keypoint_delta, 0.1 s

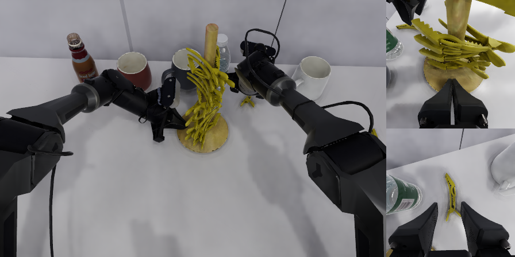R 161 643 529, 14 87 47, 95 1 -31, 41. L -16 675 430, 72 70 1, -1 2 -100, 0. Camera 695, 2 85 53, 100 -2 0

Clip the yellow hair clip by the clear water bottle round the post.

R500500504501500503509498498 L499507499495503498495504498
